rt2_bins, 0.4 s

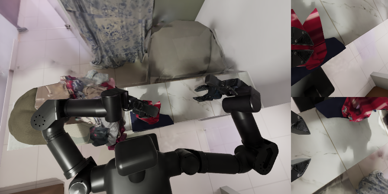R 334 -431 224, 19 36 -92, 89 -46 0, 50. L 263 -126 190, -17 -49 -86, -84 52 -13, 9. Camera 152 -28 973, 27 -10 -96, -17 -98 6

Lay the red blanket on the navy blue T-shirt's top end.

0 128 128 128 128 128 128 131 129 137 111 134 125 129 255
